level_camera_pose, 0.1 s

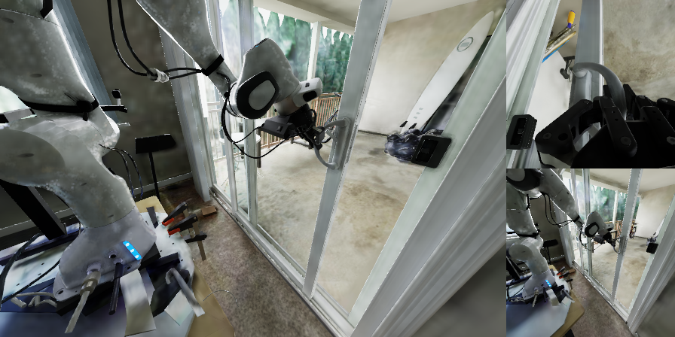R 212 182 526, 58 79 20, -38 5 92, 23. Camera 437, -1 45 89, 100 3 0
R553546382558579520462505592023

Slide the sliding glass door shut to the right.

R566547371559579514469507595000
